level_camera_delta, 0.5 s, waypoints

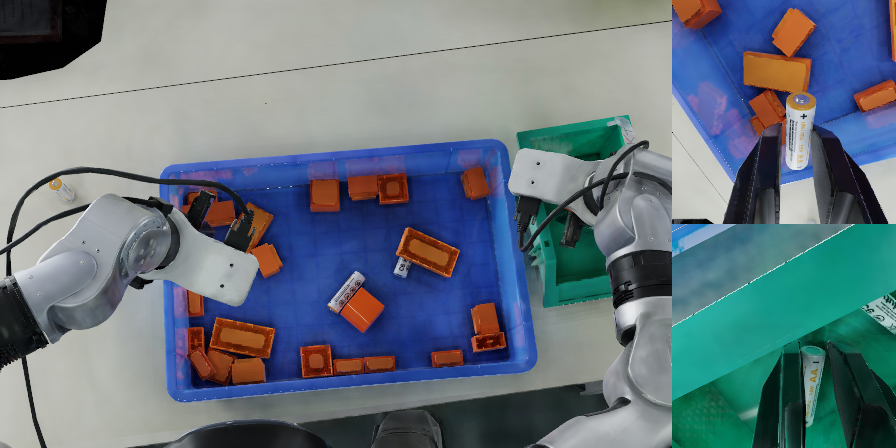R 250 909 257, -12 98 13, 29 -9 95, 14. L -130 836 201, 24 95 21, -43 29 -85, 14. Camera 932, 0 97 26, 100 0 0

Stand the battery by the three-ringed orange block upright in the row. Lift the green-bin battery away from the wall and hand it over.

R505507499500499499513 L456487533505471462486
